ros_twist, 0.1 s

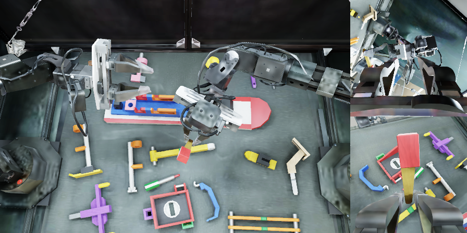R 53 -12 202, -59 38 -71, 43 90 13, 11. L 157 84 300, -11 -99 -6, 56 -11 82, 34. Camera -127 -7 849, 35 5 -94, 3 -100 -4

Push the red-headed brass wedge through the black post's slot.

right_twist: {linear: {x: 0.000, y: 0.000, z: 0.000}, angular: {x: 0.00, y: 0.00, z: 0.00}}
right_gripper: {position: 0.000}
left_twist: {linear: {x: -0.098, y: -0.010, z: -0.052}, angular: {x: 0.00, y: 0.16, z: -0.48}}
left_gripper: {position: 0.034}
